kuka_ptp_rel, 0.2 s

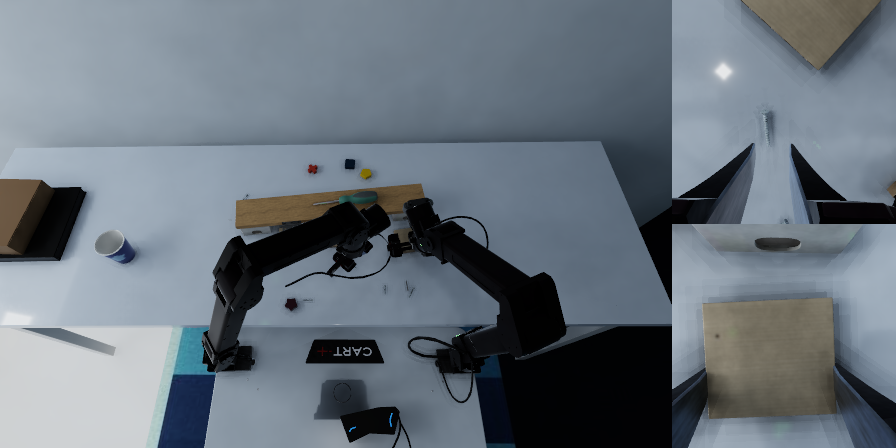R joints 21 83 49 -31 6 12, 303 -194 15, 41 6 -91, 17 -99 1, 80. L joints -57 114 96 -65 -4 -102, 242 -27 48, 12 -5 -99, 72 -68 12, 22. Camera -145 6 933, 49 1 -87, 1 -100 -1

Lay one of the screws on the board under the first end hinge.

R: GRIP(39.0)
L: PTP_REL {A1 -0.04, A2 0.00, A3 -0.10, A4 0.09, A5 -0.02, A6 -0.04}
L: GRIP(22.2)
